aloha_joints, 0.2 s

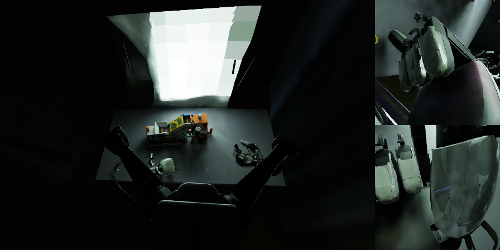R joints -94 -37 52 -20 60 141, 358 -243 185, 90 40 17, 8 -53 85, 32, tips 30 100 74, 32 42 79, 27 73 8, 43 70 -3, 56 69 -17. L joints 89 -51 31 1 -61 116, 215 186 23, 0 -1 -100, 51 -86 1, 31, tips 26 -98 80, 27 -40 82, 22 -72 16, 38 -71 6, 54 -70 -5. Camera -198 31 1221, 54 4 -84, 9 -100 2
[1.550, -0.899, 0.539, 0.024, -1.058, 2.024, 0.33, 0.026, -0.098, 0.080, 0.027, -0.040, 0.082, 0.022, -0.072, 0.016, 0.038, -0.071, 0.006, 0.054, -0.070, -0.005, -1.648, -0.642, 0.902, -0.345, 1.047, 2.461, 0.34, 0.030, 0.100, 0.074, 0.032, 0.042, 0.079, 0.027, 0.073, 0.008, 0.043, 0.070, -0.003, 0.056, 0.069, -0.017]

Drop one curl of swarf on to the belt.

[1.549, -0.929, 0.558, 0.018, -1.055, 2.034, 0.38, 0.026, -0.097, 0.080, 0.027, -0.040, 0.082, 0.022, -0.072, 0.016, 0.037, -0.071, 0.006, 0.054, -0.070, -0.005, -1.648, -0.642, 0.902, -0.345, 1.047, 2.461, 0.32, 0.030, 0.100, 0.074, 0.032, 0.043, 0.078, 0.027, 0.073, 0.008, 0.043, 0.070, -0.003, 0.056, 0.069, -0.017]
